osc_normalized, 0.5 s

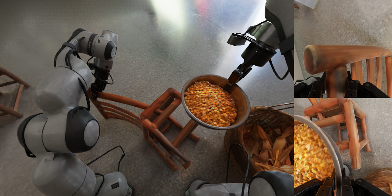R 380 -268 554, -27 33 -90, 59 -69 -43, 11. L 459 353 357, -60 34 -72, 73 -12 -67, 37. Camera 57 8 1003, 52 7 -85, 4 -100 -6

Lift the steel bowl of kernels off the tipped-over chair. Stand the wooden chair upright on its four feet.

[0.000, 0.000, 0.000, 0.000, 0.000, 0.000, 1.00, -0.004, 0.002, -0.009, 0.000, 0.001, -0.002, 1.00]
